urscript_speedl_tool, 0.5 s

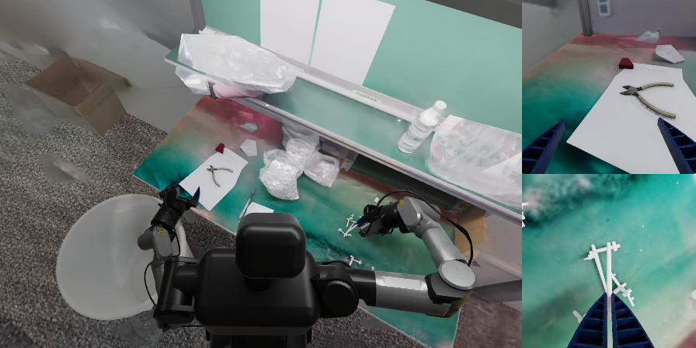R 424 1106 366, -36 93 13, -53 -31 79, 4. L -313 1102 531, 28 27 92, 96 0 -29, 102. Camera 1185, 1 88 48, 100 -1 0

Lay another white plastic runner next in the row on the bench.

speedl(in_tool([0.188, -0.046, 0.082, 0.06, -0.02, -0.67]), a=5) # right
rq_move(255) # right
speedl(in_tool([0.000, 0.000, 0.000, 0.00, 0.00, 0.00]), a=5) # left
rq_move(0) # left
